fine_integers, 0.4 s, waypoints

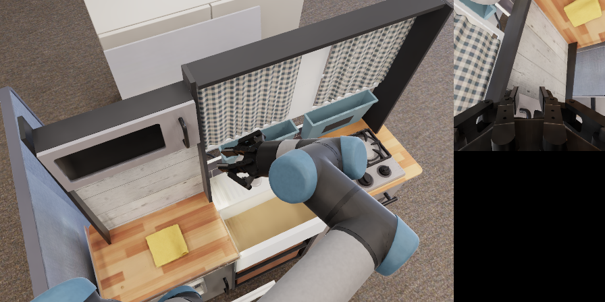R 387 -171 362, 62 55 -56, -74 65 -17, 28. Camera 14 -7 1034, 50 -22 -84, -41 -91 -1
38739,-17149,36235,-9855,19485,2980,2797

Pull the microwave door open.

42768,-11431,41217,-8188,19673,4708,2794
